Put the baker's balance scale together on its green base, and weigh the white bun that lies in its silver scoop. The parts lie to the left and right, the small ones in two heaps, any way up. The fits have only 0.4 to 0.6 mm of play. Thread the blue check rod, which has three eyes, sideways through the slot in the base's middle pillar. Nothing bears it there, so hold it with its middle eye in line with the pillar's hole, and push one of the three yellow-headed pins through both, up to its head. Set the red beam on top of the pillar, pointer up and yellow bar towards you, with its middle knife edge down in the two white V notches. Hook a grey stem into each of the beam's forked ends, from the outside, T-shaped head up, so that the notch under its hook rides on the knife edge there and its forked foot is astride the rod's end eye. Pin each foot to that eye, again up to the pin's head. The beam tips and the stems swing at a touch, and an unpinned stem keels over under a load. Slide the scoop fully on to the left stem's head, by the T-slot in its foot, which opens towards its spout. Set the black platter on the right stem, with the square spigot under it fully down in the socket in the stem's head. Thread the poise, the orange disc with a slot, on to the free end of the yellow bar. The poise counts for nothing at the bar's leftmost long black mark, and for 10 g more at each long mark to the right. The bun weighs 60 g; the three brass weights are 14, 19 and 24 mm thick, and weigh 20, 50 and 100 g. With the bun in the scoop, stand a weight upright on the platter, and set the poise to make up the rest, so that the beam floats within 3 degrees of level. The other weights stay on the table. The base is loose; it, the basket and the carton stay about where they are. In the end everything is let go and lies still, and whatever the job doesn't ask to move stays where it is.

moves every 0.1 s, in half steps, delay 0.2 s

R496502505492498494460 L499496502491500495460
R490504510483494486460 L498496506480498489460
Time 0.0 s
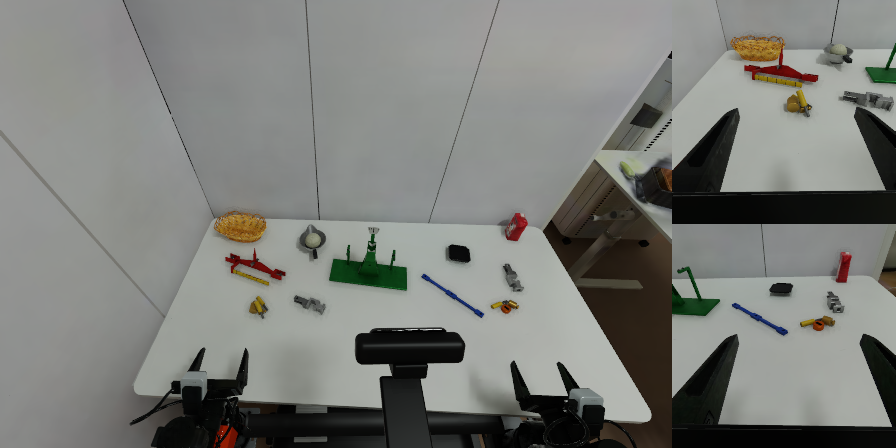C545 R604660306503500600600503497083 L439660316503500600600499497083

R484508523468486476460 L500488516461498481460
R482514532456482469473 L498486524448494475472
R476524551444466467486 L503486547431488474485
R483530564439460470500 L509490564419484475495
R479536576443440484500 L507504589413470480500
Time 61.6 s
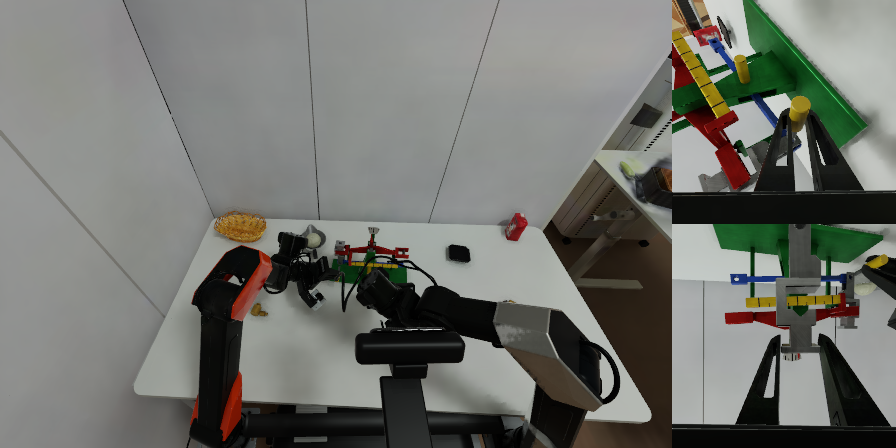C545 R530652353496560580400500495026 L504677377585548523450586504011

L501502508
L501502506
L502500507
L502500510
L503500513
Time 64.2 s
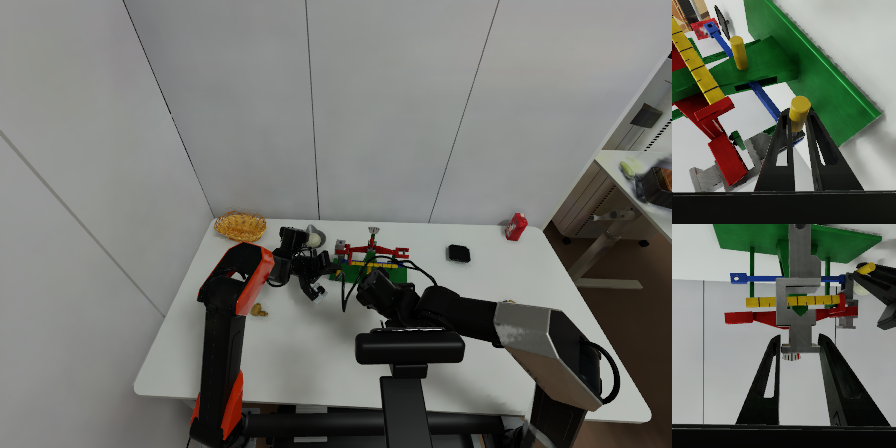C545 R530652353496560580400500495026 L505678380584548523450586503011

L500498487
L500500503
L501500506
hold
hold
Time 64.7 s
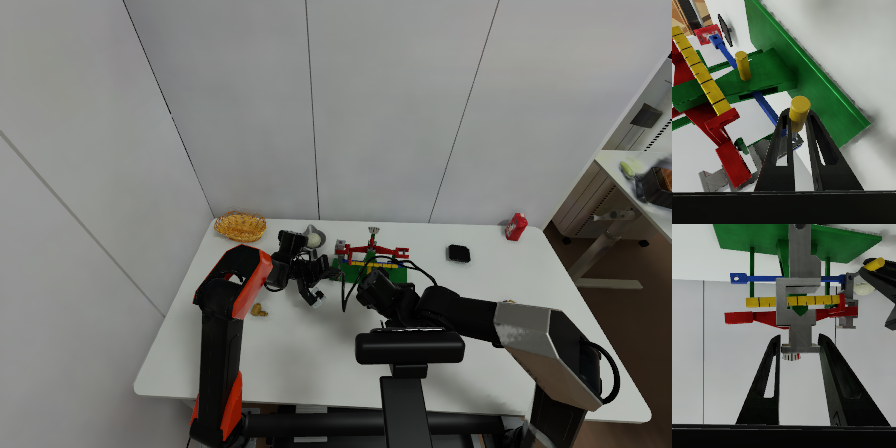C545 R530652353496560580400500495026 L505677378585548522450587504011

hold
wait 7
L499500502
L498500506503500500490
L496500507
L496500507500498500490
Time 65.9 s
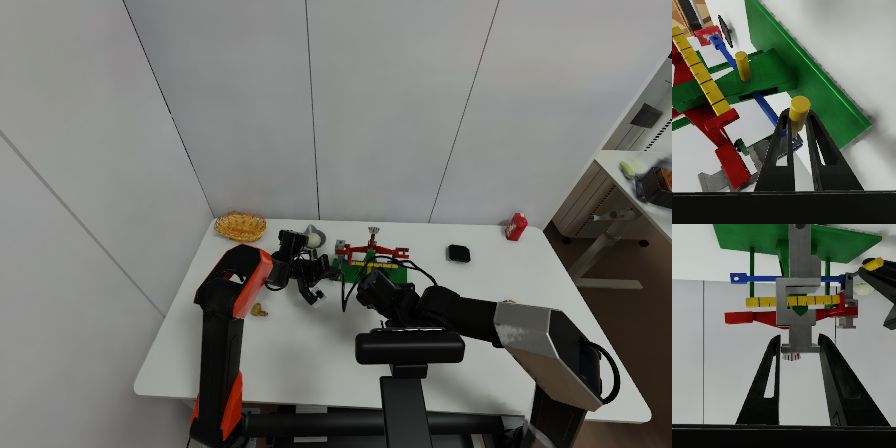C545 R530652353496560580400500495026 L505678378585548522450587504011

L498498509
L498498509
L498500509
L499500507
L499500507
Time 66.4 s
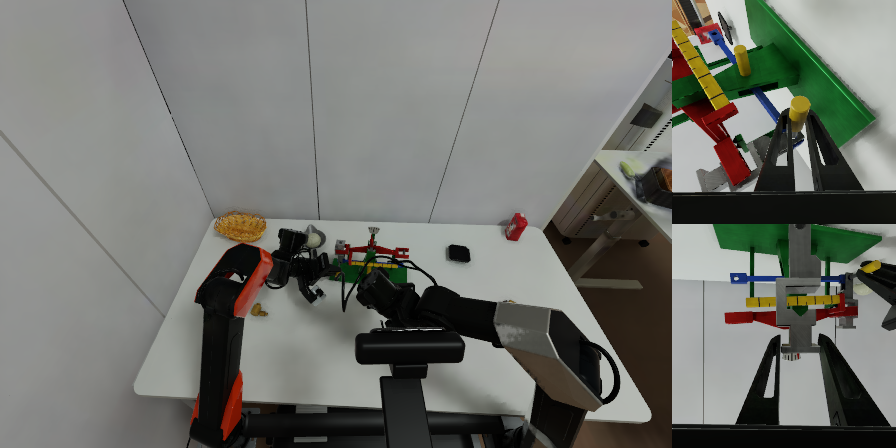C545 R530652353496560580400500495026 L504677380585548522450587504011

L498500509
L498500509
L500500510
L500498513
L500500513503500500490
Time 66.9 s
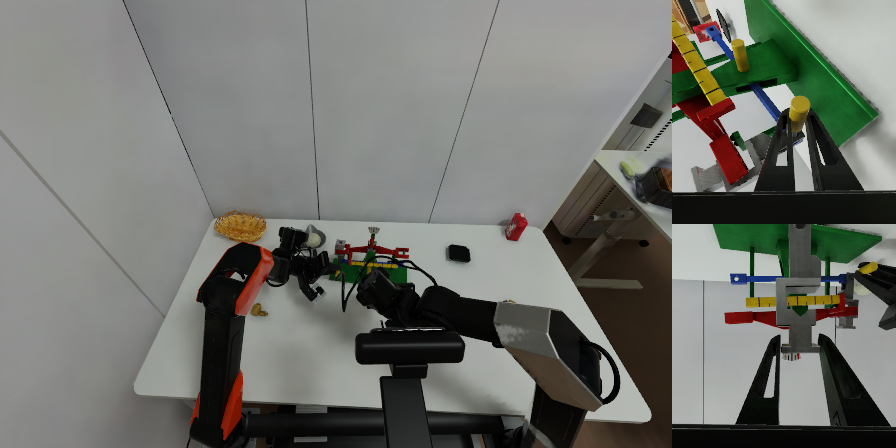C545 R530652353496560580400500495026 L505677381585548522450587504011

L500500510
L499500504
hold
hold
hold
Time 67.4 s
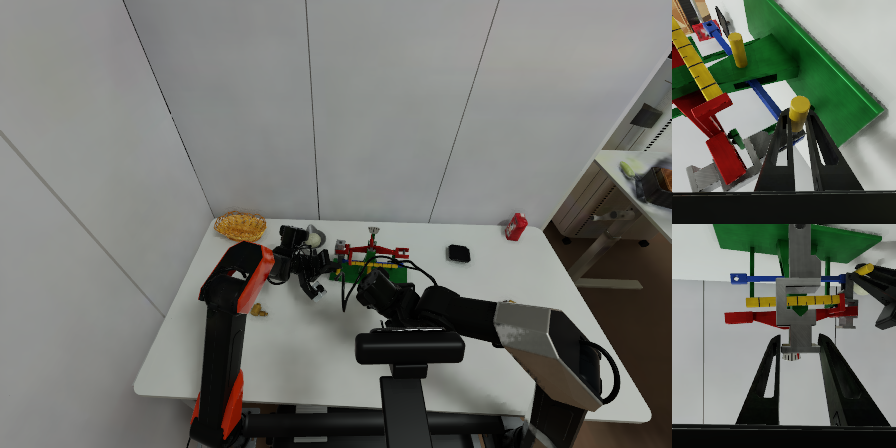C545 R530652353496560580400500495026 L505678382585548522450587505011

L499500507
L500500513
L501500514
L503500515
L501500511
L501500506
hold
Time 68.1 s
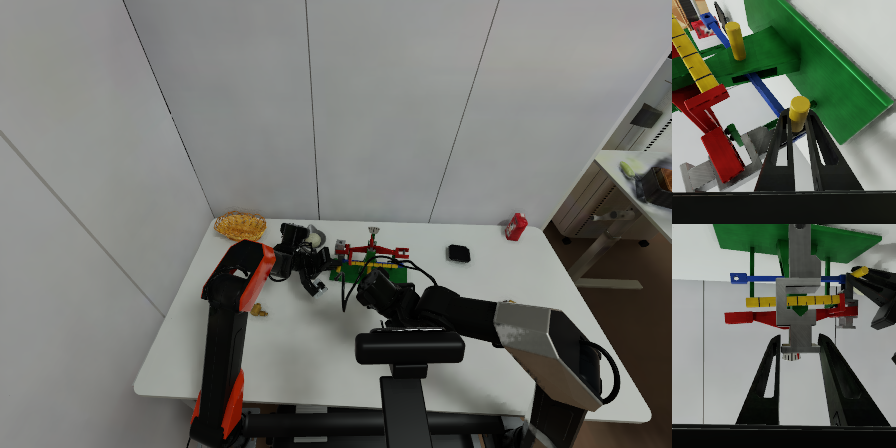C545 R530652353496560580400500495026 L505678385585548523450587505011

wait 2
R515500504502502501490 L499500502500500500514
R531500513500504503490 L499500502500500500511
R556500520499508502490 L500500500500500500507
R574498527500512500490
R597498536500516500490 L488494495
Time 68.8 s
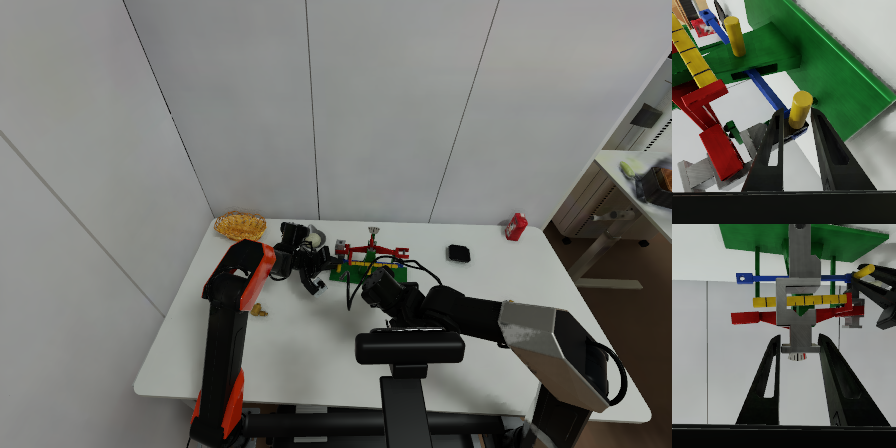C545 R535652354497560580400499497026 L505677386585547523450587505021

R611498545502518501490 L476484491
R612498559502524501490 L467474486494496498500
R603496567500528503490 L467466478490494497500
R568498577499530502490 L486460457474488491500
R541498583500530500490 L507450441459484487500
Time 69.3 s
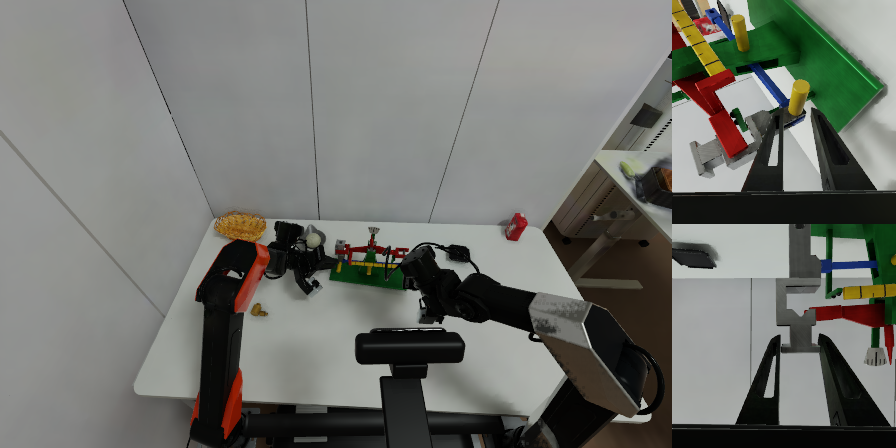C545 R561651368512560579401498516026 L500673382585548522452588497021

R503506572498524499490 L520440426446480484500
R479508557498518499490 L526434418436476481500
R469504534500508500490 L522438423431476480500
R468504517 L519446433430476481500
R479502503 L515456450427476484500
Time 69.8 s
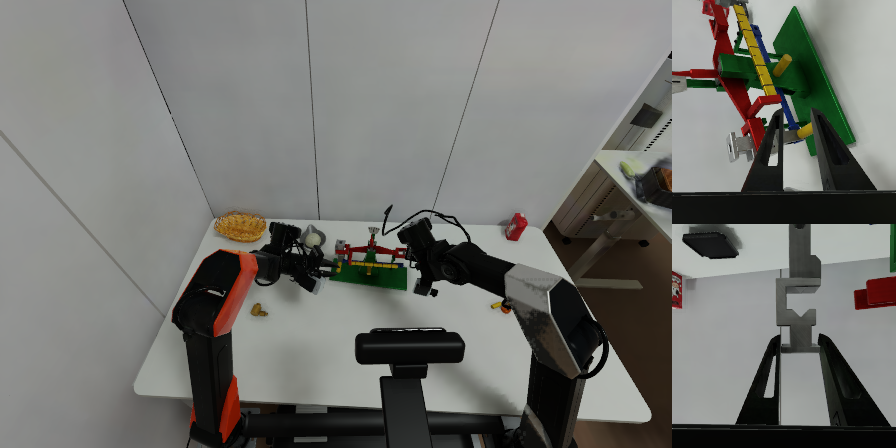C545 R561651381523560576405498531026 L503661366589544515473574439021

R490502502 L515464460426476486500
R499504502 L507476479429478488500
R499504502 L504484493434480489500
R499504502 L502492504445482491500
R500504500 L502500507455486494500
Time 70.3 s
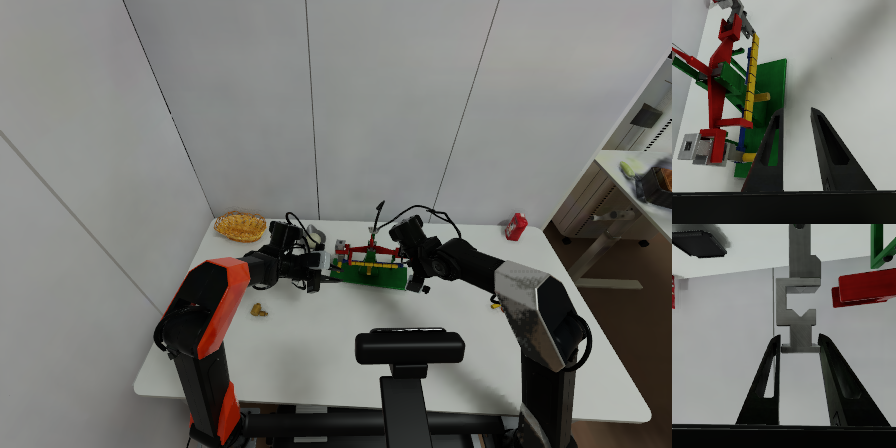C545 R559650382523560577405497530026 L506654359591540506497521402021

R500504500 L501502506468490497500
L499500504478494498500
L500500503490498500500
hold
hold
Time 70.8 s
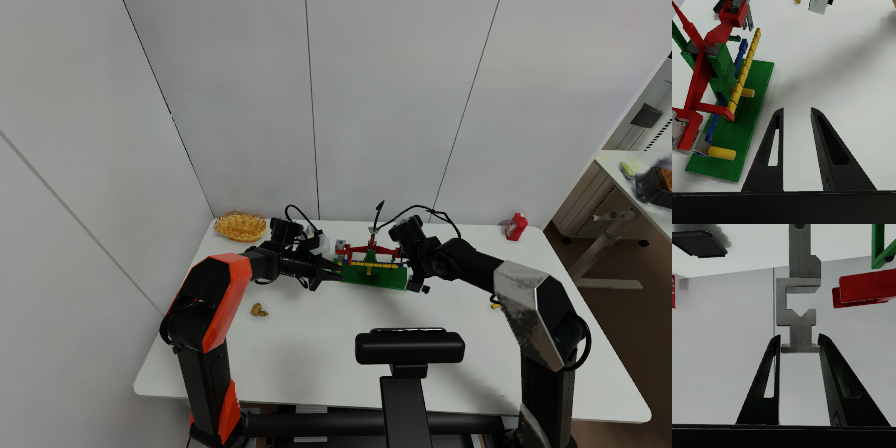C545 R559651382523560577405498531026 L506654360592539503503500400021

hold
hold
R493502499501502498490
R488502498
R486502499
R487498500503502500490
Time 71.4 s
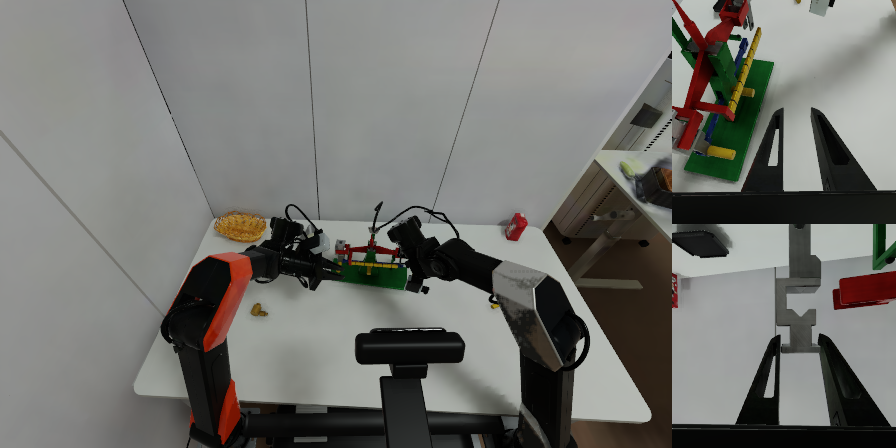C545 R558651381525559577405498532026 L506654360592539503503500400021

R486496501504502501490
R483498502
R485498503
R490496500
R493496496
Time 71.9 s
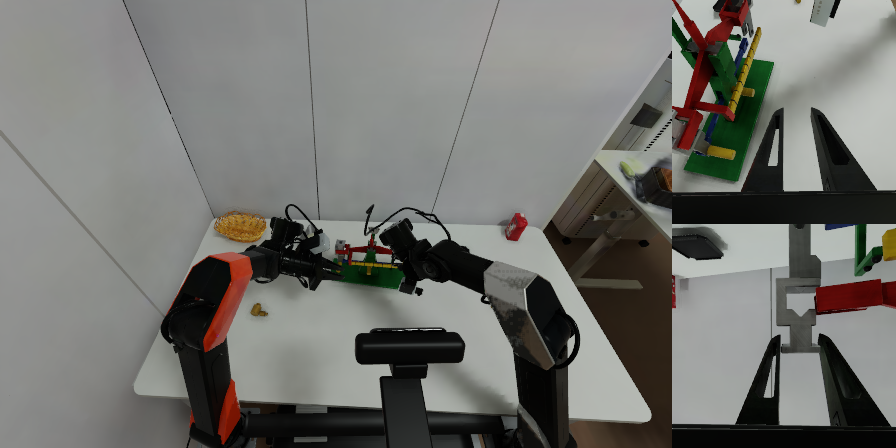C545 R555652381525558577405498532026 L506655360592539503503500400021

R497498497502498501490
R500498503502494501490
R500498503500492500490
R499492502502492501490
R499492502500492503490
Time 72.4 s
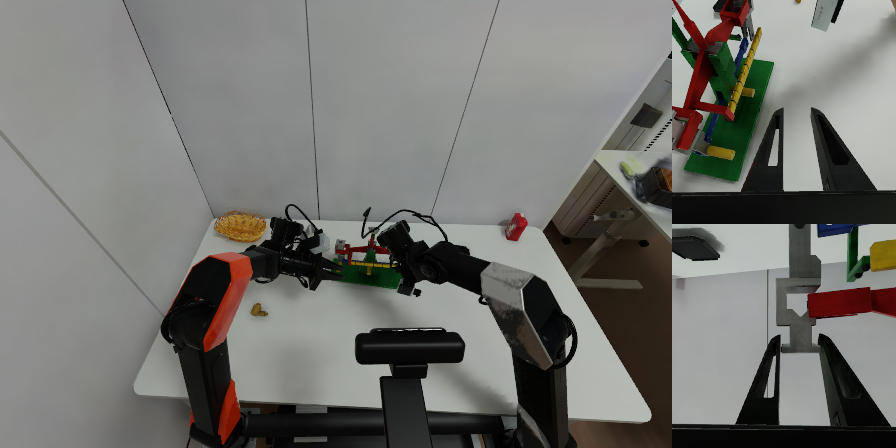C545 R554652381524558578404499530026 L506655360592539503503500400021

R499492502500492503490
R497492503503492503490
R493494505503492503490
R490494502500494503490
R489492501
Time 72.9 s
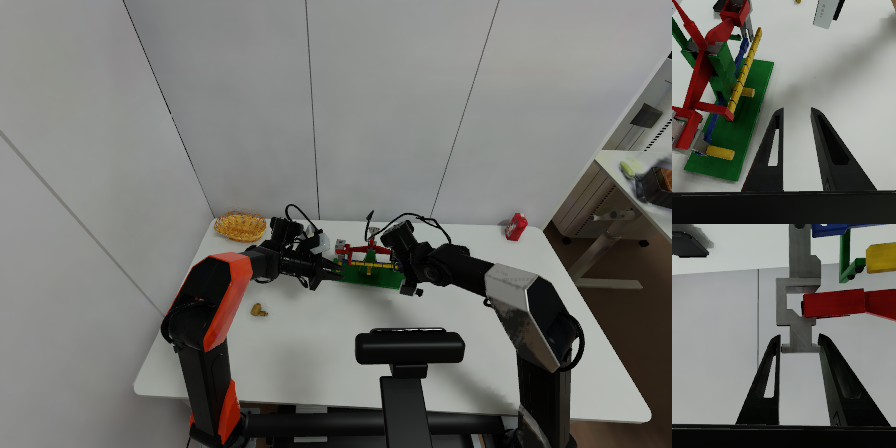C545 R552652381518558579403499523026 L506655360592539503503500400021

R490494502
R492496504502496501490
R490498502
R492498504
R496498502
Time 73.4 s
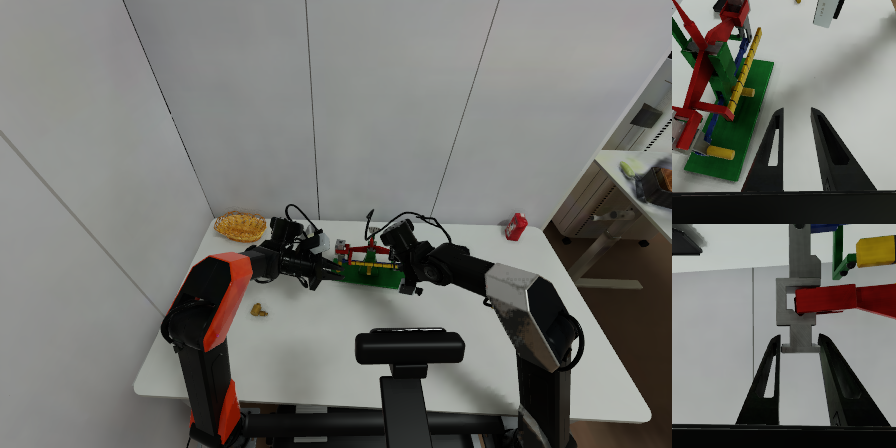C545 R551652382517558579402499521026 L506655360592539503503500400021

R496498502
R496496502
R496496502
R496496502
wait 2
R494500501
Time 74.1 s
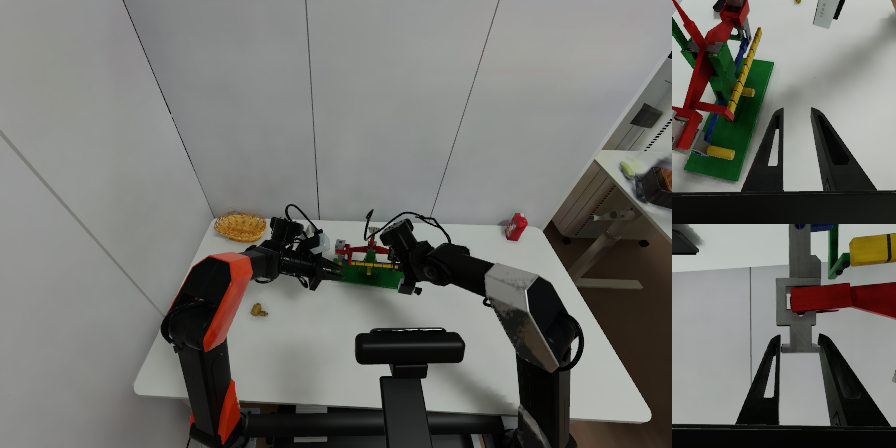C545 R550651382516558580402498521026 L506655360592539503503500400021

R490500502
R492506501
R497512500
R500514500
R503512500
R503508500
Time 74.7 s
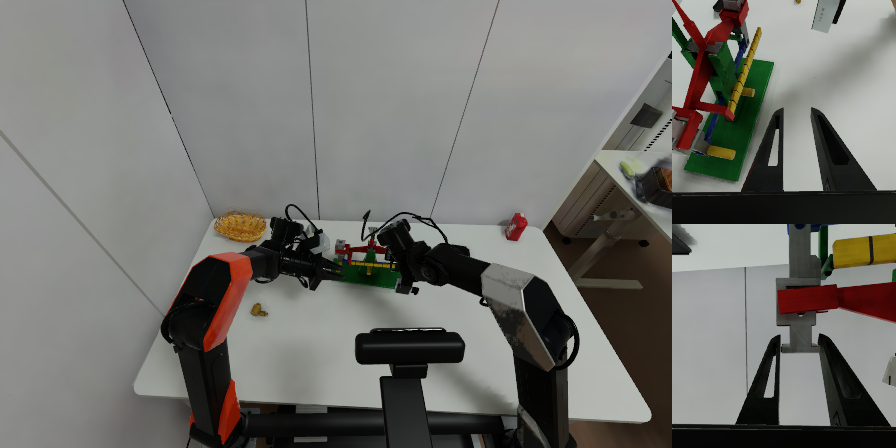C545 R549652382515558580402498520026 L506655360592539503503500400021

R503504500
R503504500
R503504500
R503504500
hold
hold
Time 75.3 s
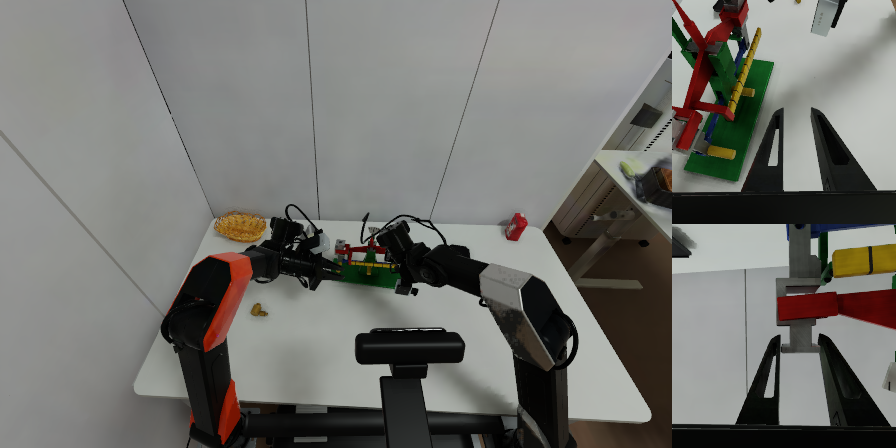C545 R549653382515558580402498520027 L506655360592539503503500400021

R501502498500502500522
R501502498500502500522
R501502498498500499518
hold
hold
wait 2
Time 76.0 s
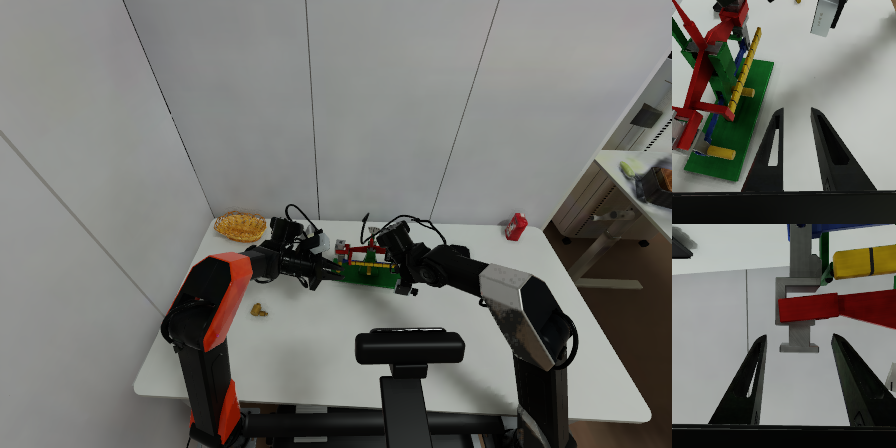C545 R549653382516558580402498521046 L506655360592539503503500400021

R497490487
R496478476
R502480457497506503481
R510484444496510507481
R543506435485522511489
R576526430476532514500
R602536433470540514500
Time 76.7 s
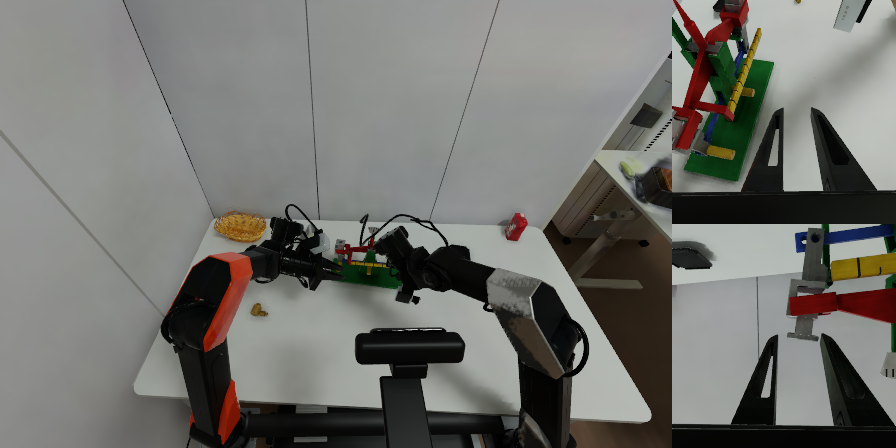C545 R552653372520563575405494530028 L506655360592539503503500400021

R618538439469548519500
R627538447471552520500
R632536453471552520500
R634536463472554521500
R636536470474556522500
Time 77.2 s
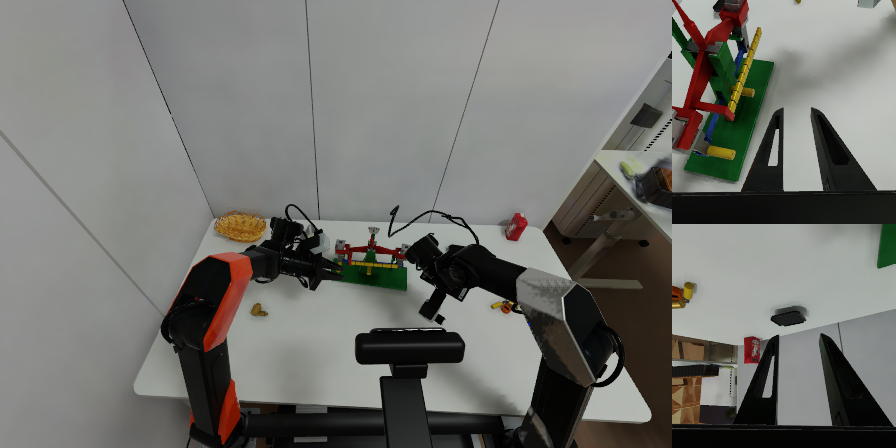C545 R582665356531586540429493570028 L506655360592539503503500400021

R629534482478554521500
R623530490480550518500
R595526501486538514500
R574522511490528510500
R542522512495514506500
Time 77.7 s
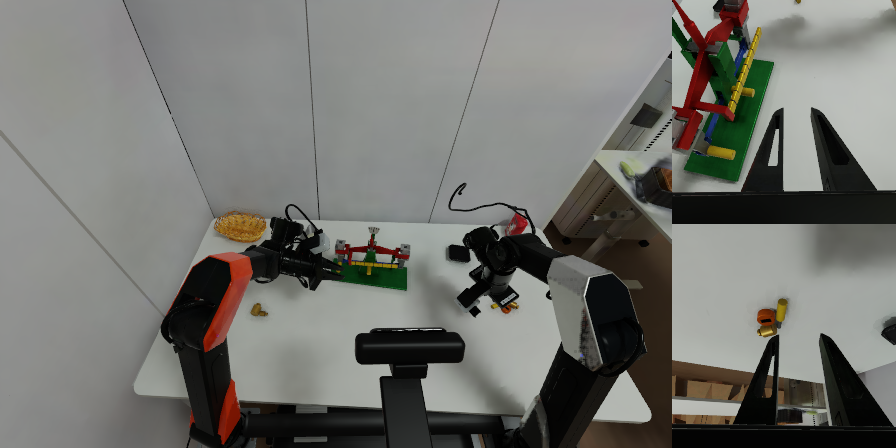C545 R608672353528595514461498592028 L506655360592539503503500400021

R521526507
R506518502
R502508501
hold
hold
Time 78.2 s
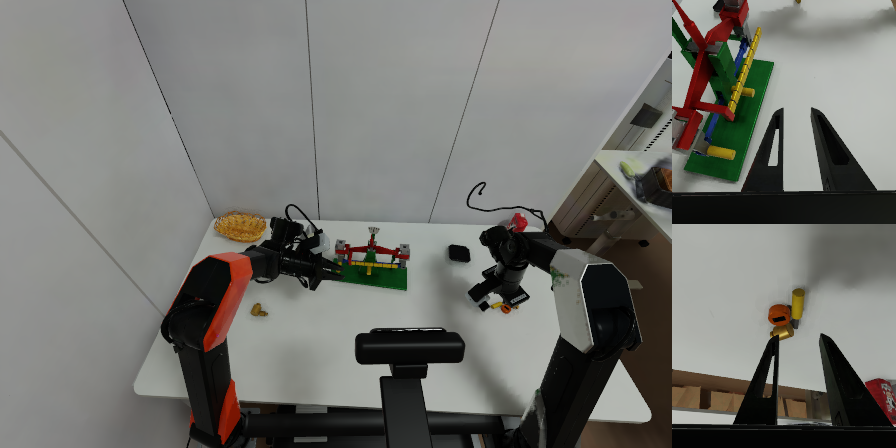C545 R613676354526596509466500594028 L506655360592539503503500400021

hold
hold
hold
hold
hold
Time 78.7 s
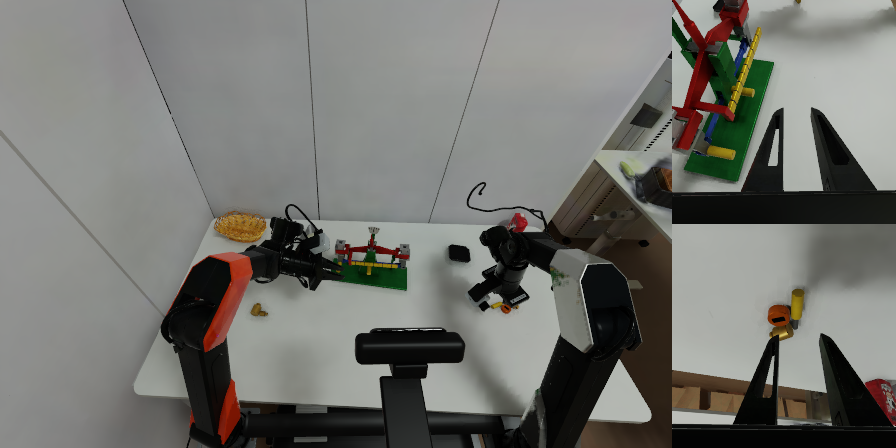C545 R613676355526596509466500594028 L506655360592539503503500400021

hold
hold
hold
hold
hold
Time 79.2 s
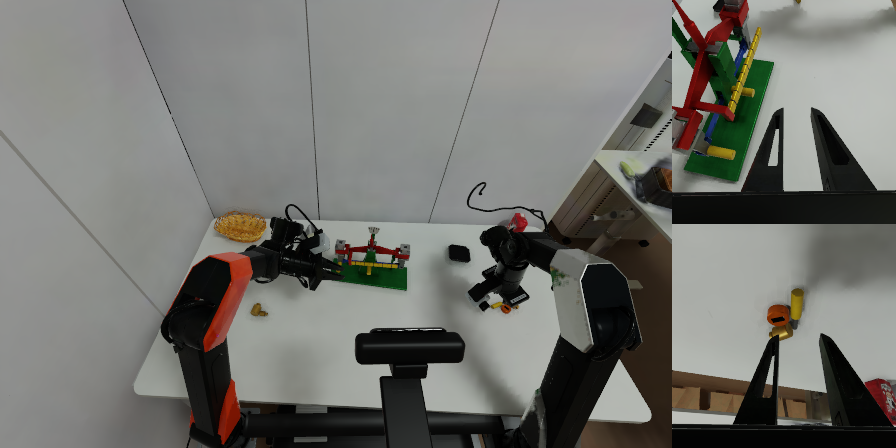C545 R613676355526596510466500594028 L506655360592539503503500400021

hold
hold
hold
hold
hold
hold
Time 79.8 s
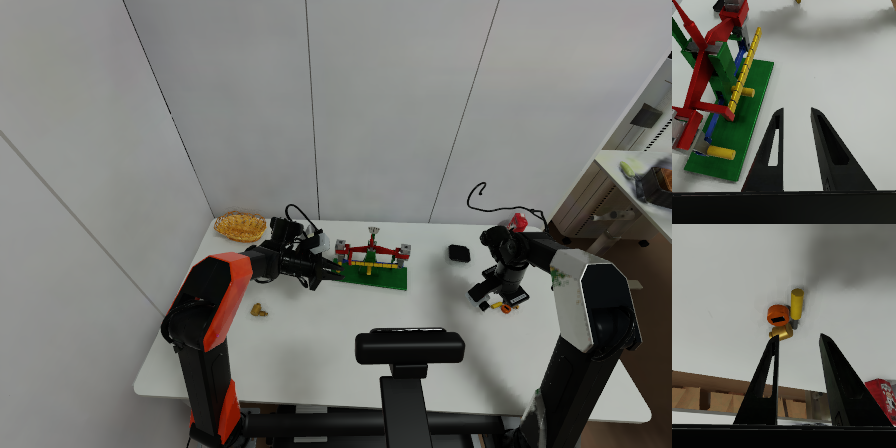C545 R613676355526596510466500594028 L506655360592539503503500400021

hold
hold
hold
hold
hold
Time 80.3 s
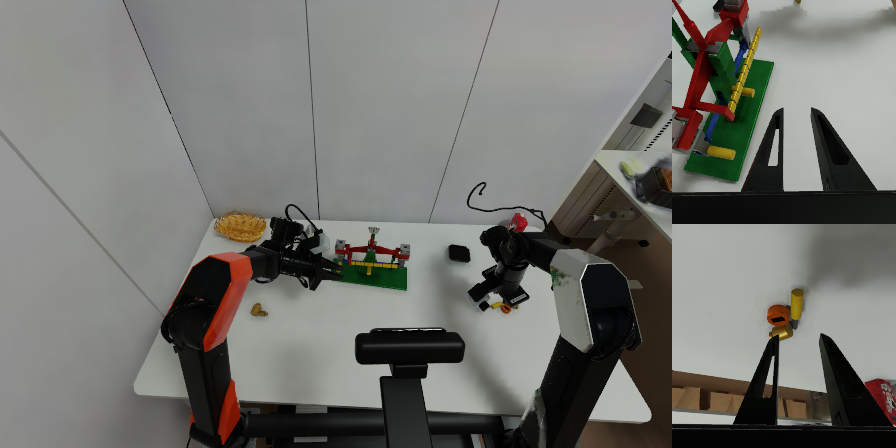C545 R613676355526596510466500594028 L506655360592539503503500400021

hold
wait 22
R504514501
R506530502500500497500
R510550500
R510562500
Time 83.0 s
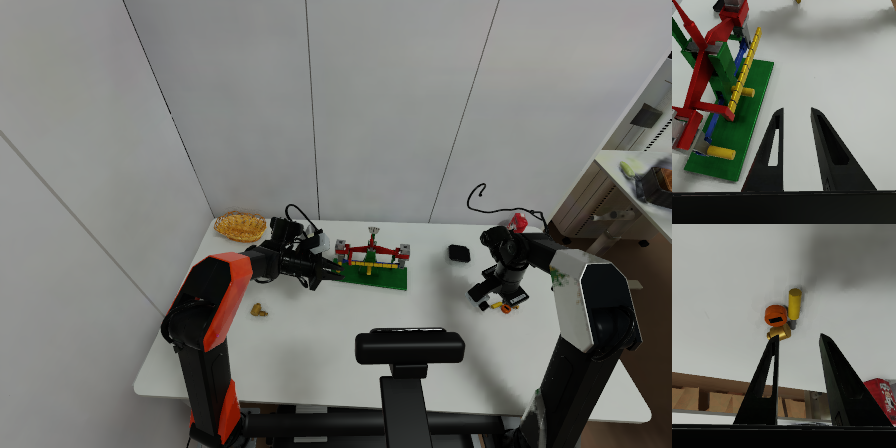C545 R614680356526596511466499594028 L506655360592539503503500400021

R510554498
R507544495
R504522498500500500472
R503508497500500500472
R501500498500500500486
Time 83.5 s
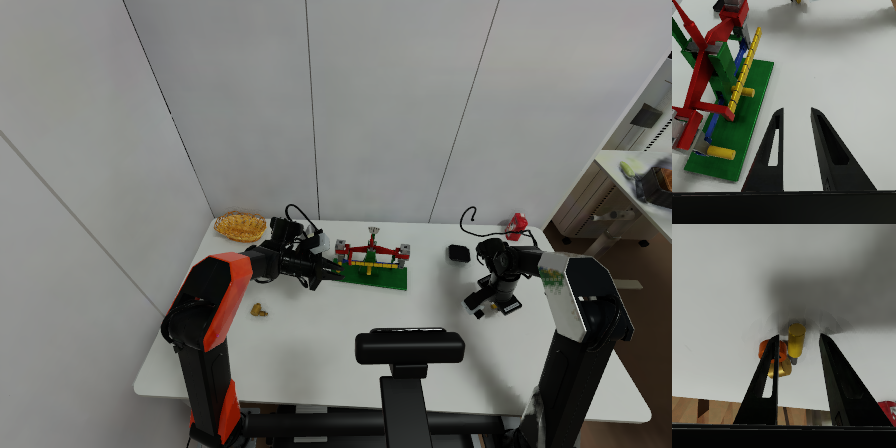C545 R615690356526596510466500594014 L506655360592539503503500400021

R501500498500500500490
R501500498500500500490
R501500498500500500490
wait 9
R497482500 L513510497500496503500
R494466501 L525520495501494506500
R482456506506494502490 L547542484501488508500
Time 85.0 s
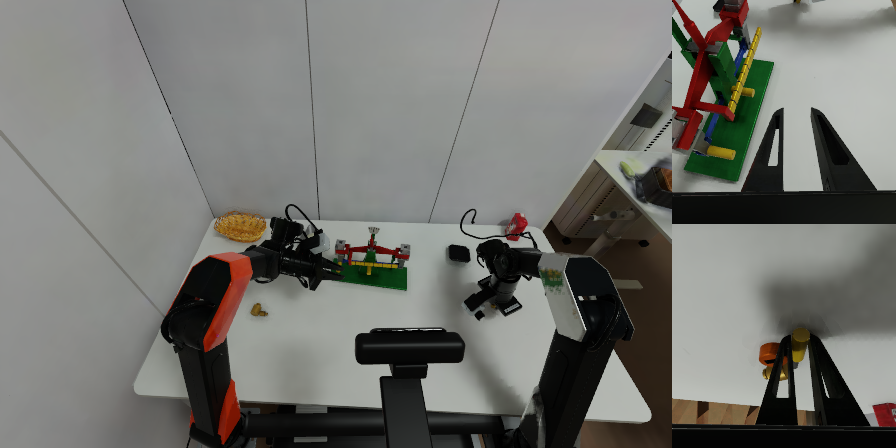C545 R615689355526596509466500594011 L506655361592539505505500400021

R473456511511490506490 L562558484501480511500
R440468513516478516490 L576568477502476507500
R413478514521470522490 L583574475500472500500
R384480515527458527490 L570568472499478494500
R368478515531450531490 L556560473498484493500
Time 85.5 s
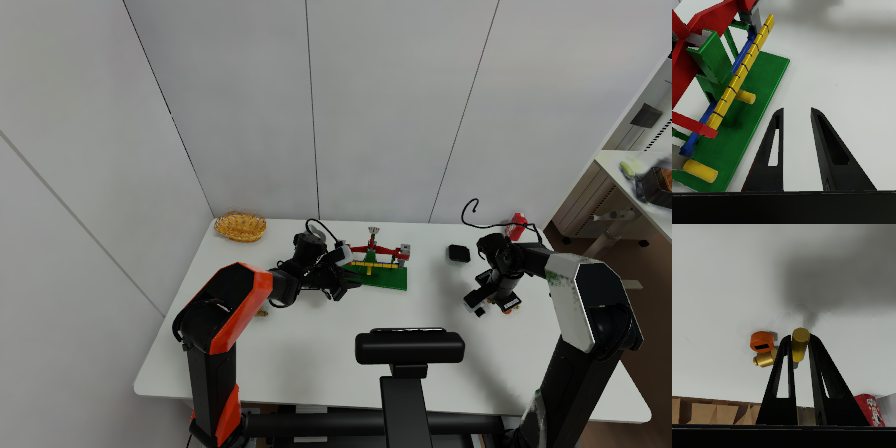C545 R605682357515597520455489589011 L521666360587543526528503404021

R358476515533444535490 L537544484498488493500
R358476512532444534490 L526532488498494496500
R359478511531442531490 L512520492
R359480511533440532490 L505510494
R373482509530446530490
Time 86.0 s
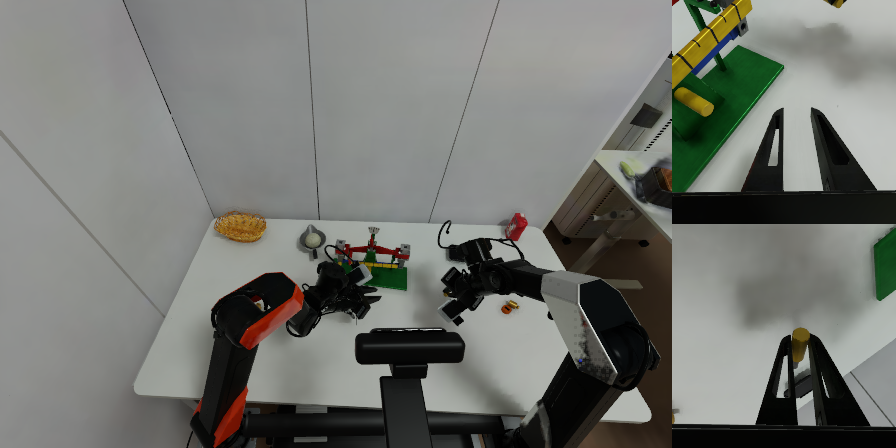C545 R571677361471586541429452552011 L530675357586539534537500407021

R386486507526452524490
R414492507519464518490
R436494509513474513490
R469496519508486506490
R491498529503496503490
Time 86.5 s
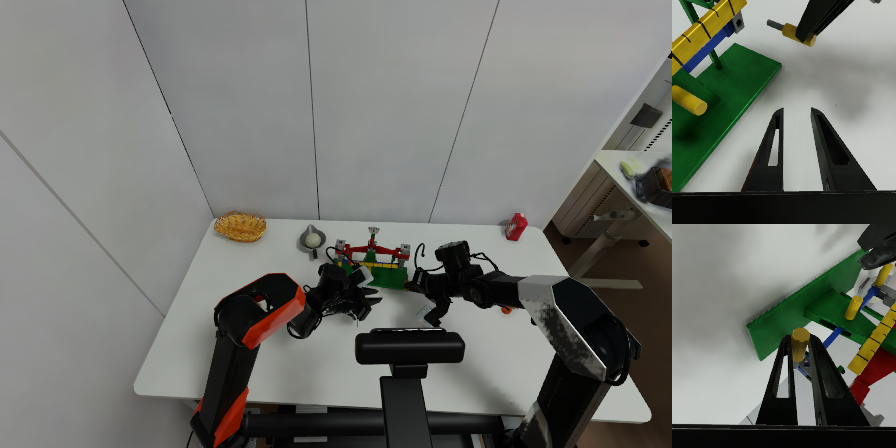C545 R546674363439568540429430511011 L530676356586539534537500407021

R499498523
R500498513
R497498503
R497498503
hold
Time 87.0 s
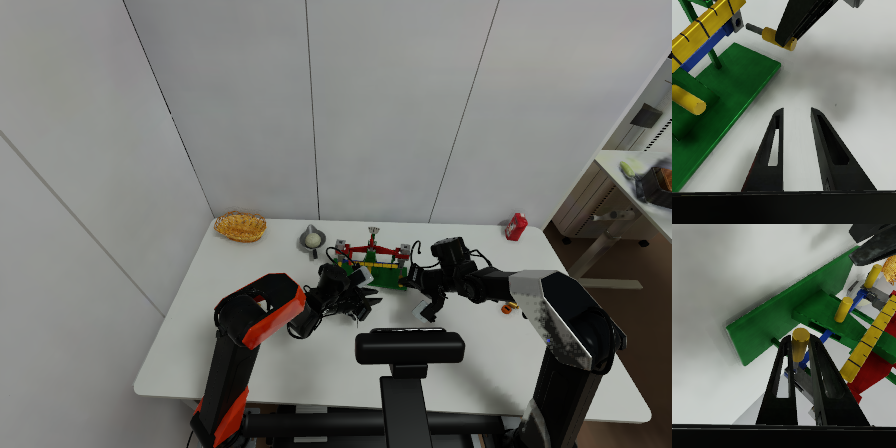C545 R546673367438567541430429510011 L530676356586539534537500407021

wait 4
R502500501
R502500504
R503502505
R505502507
R504502508
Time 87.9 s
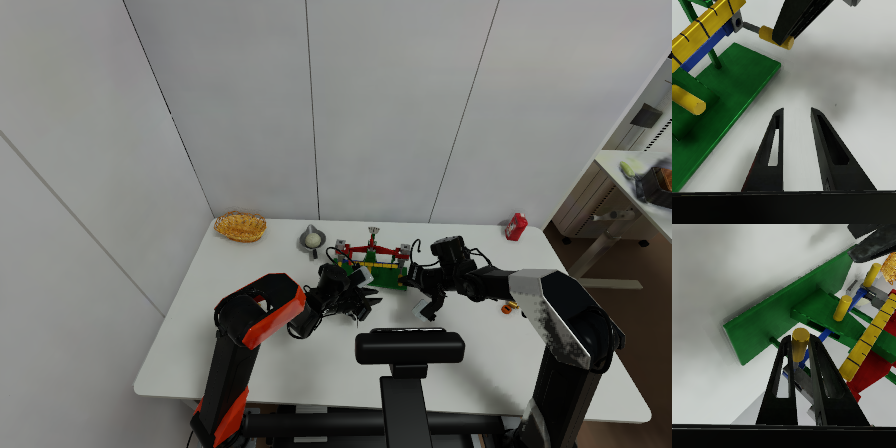C545 R546673367438567540430429509011 L530676356586539534537500407021

R504500508
R502500507
R501500508
R501500508
R502502507
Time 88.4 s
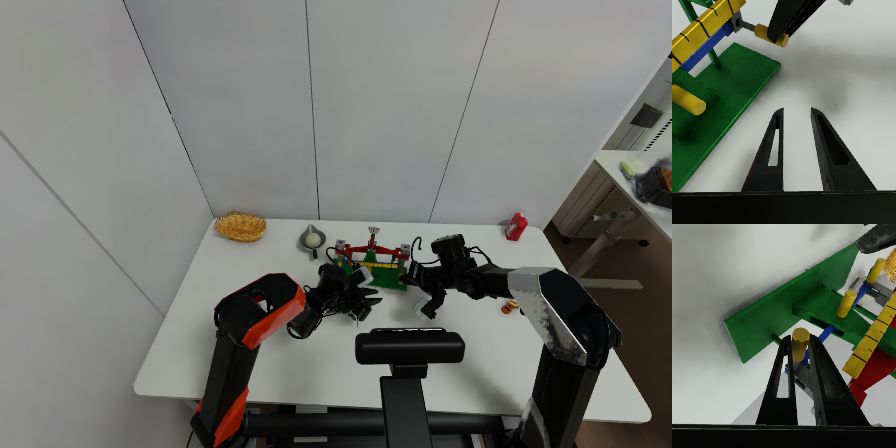C545 R546673369438567541430429509011 L530676356586539534537500407021

R502502507
R502500510
R504500511
R504500511501502498490
R504500508
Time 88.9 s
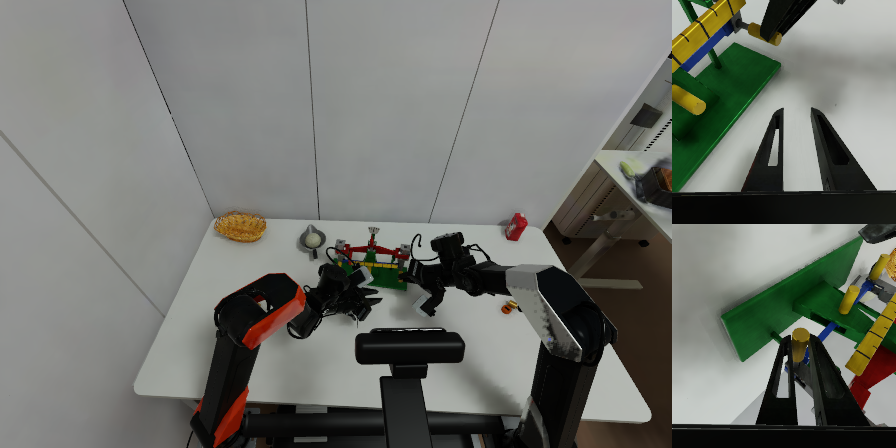C545 R547673371438567540430429509011 L530676356586539534537500407021

R502500504
hold
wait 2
R502500507
R501500511
R503500515
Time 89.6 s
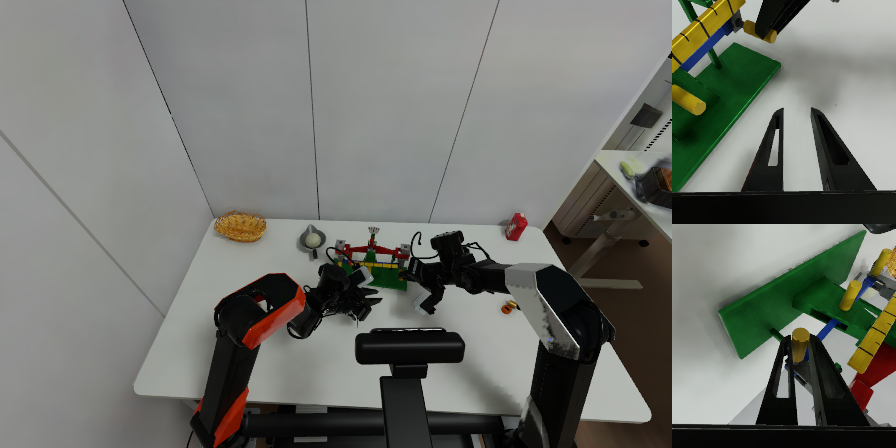C545 R547673372438567541430429509011 L530676356586539534537500407021

R503500515
R502506510
R502512501
R501510498
R501506498
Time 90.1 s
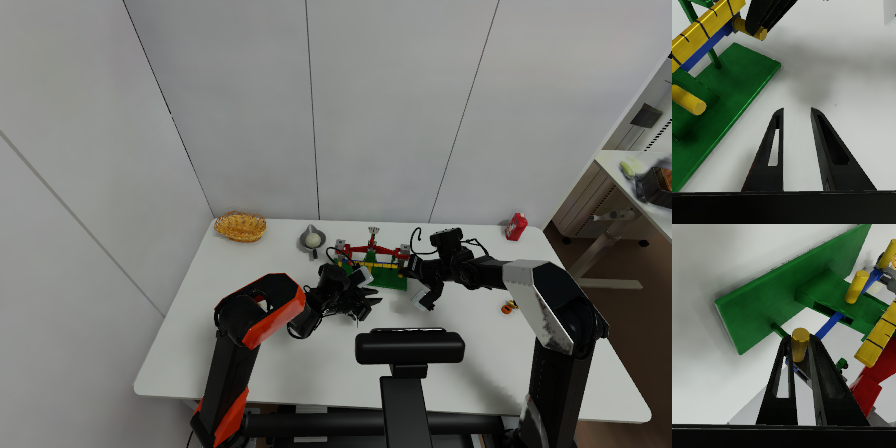C545 R547675375439568541429430510011 L530676356586539534537500407021

hold
hold
hold
R500502500500500503522 L482498503502496507500
R500500500500500503522 L465496505506494515500
R500500500500500500516 L442490501508492528510
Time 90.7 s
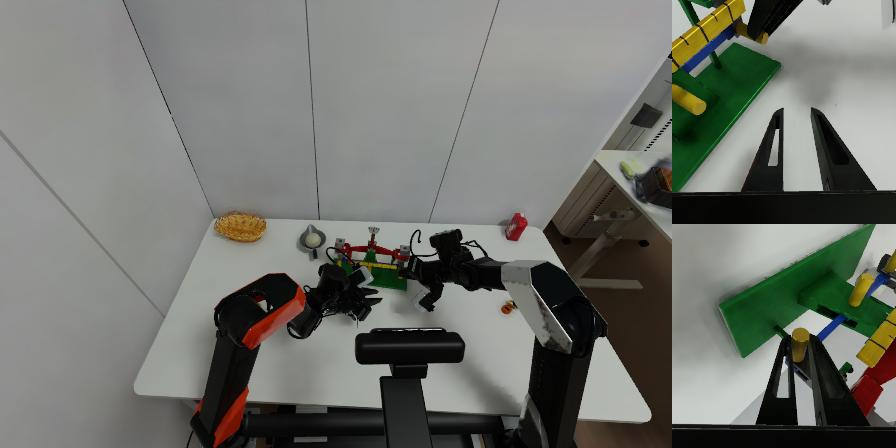C545 R547675375438567541430429510022 L529676356584542535538502407021

L426486501509488536510
R508490494 L406480500507490548505
R516478487 L392478499508492556500
R535474490495510503500 L382474499504496561500
R548474495491520505500 L380476494499502564500
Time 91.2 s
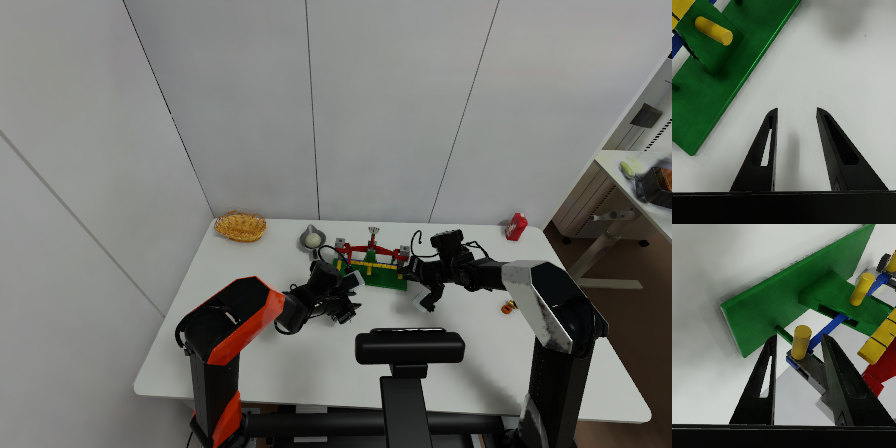C545 R549674374438567541430430510031 L510678356560568542539521411030

R566486505480540509540 L374478495492508566500
R578494512473554514540 L369480495487512569500
R593498517470564517536 L367482494478516567500
R600500517468572520517 L370484494471522564500
R596498519471574523506 L382490496465522554500
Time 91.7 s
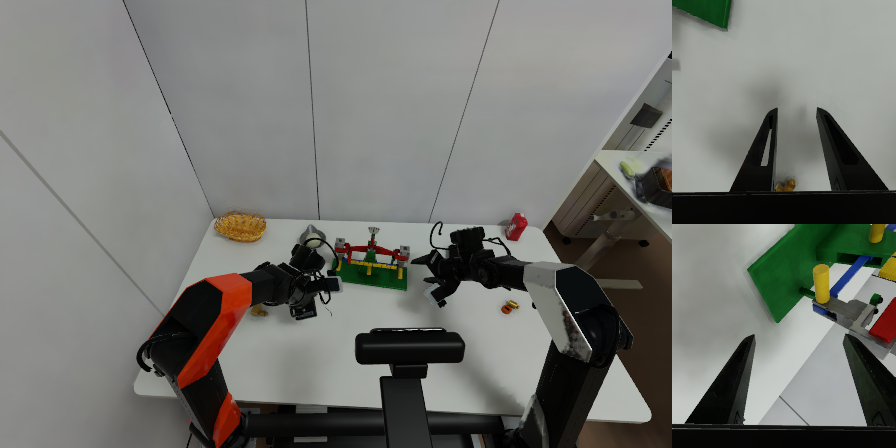C545 R565672376448570549449429548075 L477675352512594531510530405030

R592496521474576525500 L392492496463520548500
R584498520476576526500 L416496498469516534500
R577500520479576529500 L437502497475512524500
R565500522483576530500 L463514501487506513500
R558500524486576530500 L483524502493500505500
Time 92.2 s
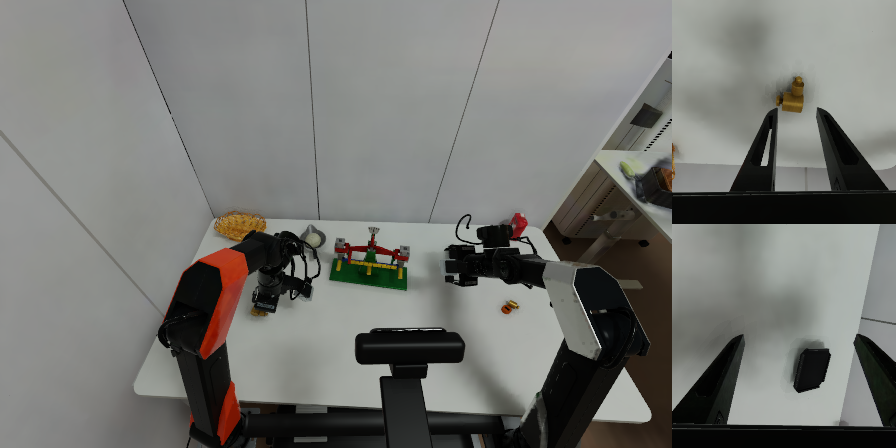C545 R588673381470574560521444580081 L453674351477597506484503401030

R546498525487574531500 L493518499
R539500525492576532500 L494508498
R527500527495574532500
R517500527496572533500
R508500528500572534500
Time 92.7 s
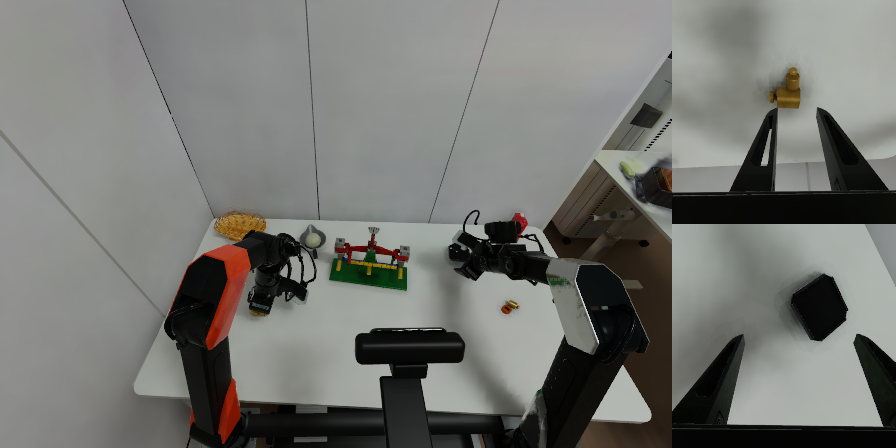C545 R599673387493575566583468546081 L451676351476597504484500401030

R504500527505572535500
R500502526506564531500
R498500524507556526500
R495502519506540521500
R494504513504530514500
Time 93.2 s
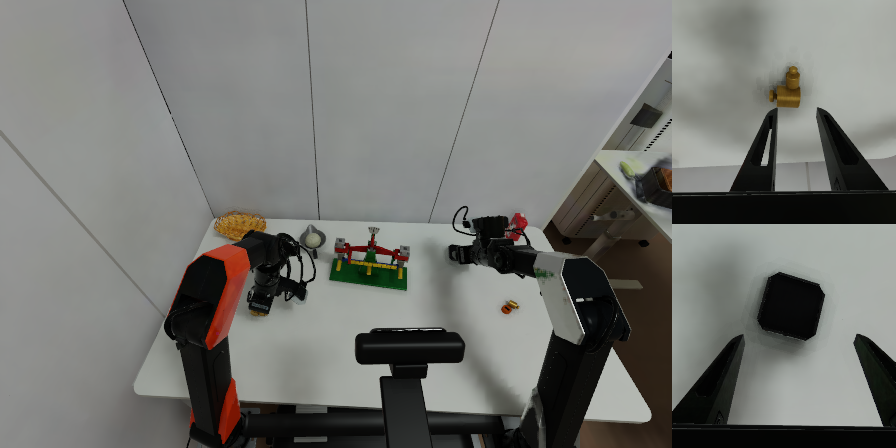C545 R601673392511573568599493491081 L451676351476597504484500401030

R501514514502518507500
R503522515500506503500
R505516509
R502506504
R502496501
